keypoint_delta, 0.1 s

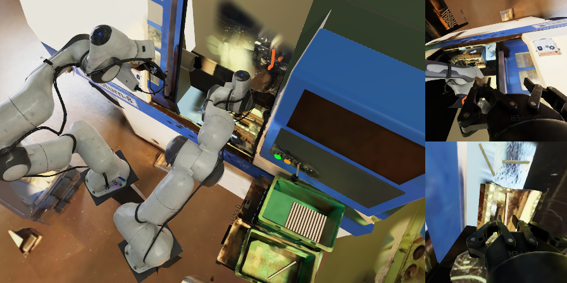R 150 1331 768, 7 100 3, 37 -5 93, 34. L -223 940 737, 31 90 31, -74 2 68, 88. Camera 1417, 0 91 41, 100 0 0

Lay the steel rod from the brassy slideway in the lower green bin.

R500521502504500496508499504 L500500500503500497497500503
